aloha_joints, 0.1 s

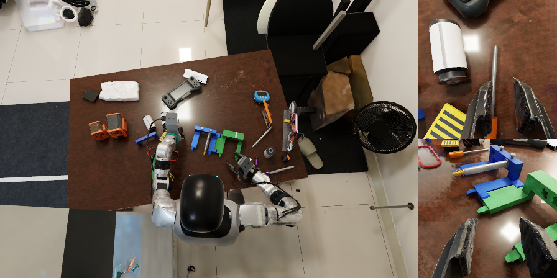R joints -10 -57 47 0 39 -27 13, 244 -103 47, 64 73 -25, 75 -66 0, 45. L joints -41 21 3 6 -27 68 8, 395 155 36, 70 -9 -71, -11 -99 2, 25. Camera 1 -12 1078, 31 2 -95, 1 -100 -1
[-0.724, 0.369, 0.047, 0.101, -0.470, 1.191, 0.144, 0.32, -0.183, -0.992, 0.824, -0.003, 0.675, -0.480, 0.220, 0.58]

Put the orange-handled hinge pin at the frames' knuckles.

[-0.728, 0.385, 0.054, 0.104, -0.466, 1.195, 0.149, 0.30, -0.183, -0.992, 0.824, -0.003, 0.675, -0.480, 0.220, 0.59]
